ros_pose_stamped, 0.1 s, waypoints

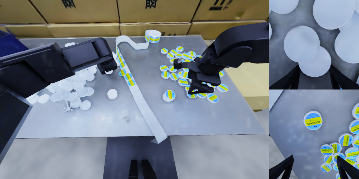R 399 -204 149, 0 1 -100, 95 -30 0, 77. L 600 190 17, 24 14 -96, 48 -88 0, 51. Base. Camera 218 29 447, 49 -1 -87, -3 -100 -1
right_pose: {position: {x: 0.3995, y: -0.2041, z: 0.1495}, orientation: {x: -0.806, y: -0.592, z: -0.005, w: 0.002}}
right_gripper: {position: 0.0774}
left_pose: {position: {x: 0.6000, y: 0.1898, z: 0.0166}, orientation: {x: -0.959, y: -0.246, z: -0.136, w: 0.036}}
left_gripper: {position: 0.0509}
base: {forward: 0.0000, left: 0.0000, turn_left: 0.000}

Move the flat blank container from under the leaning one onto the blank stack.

right_pose: {position: {x: 0.3995, y: -0.2034, z: 0.1501}, orientation: {x: -0.802, y: -0.597, z: -0.005, w: 0.001}}
right_gripper: {position: 0.0777}
left_pose: {position: {x: 0.5892, y: 0.1829, z: 0.0159}, orientation: {x: -0.958, y: -0.252, z: -0.135, w: 0.034}}
left_gripper: {position: 0.0330}
base: {forward: -0.0001, left: 0.0000, turn_left: -0.001}
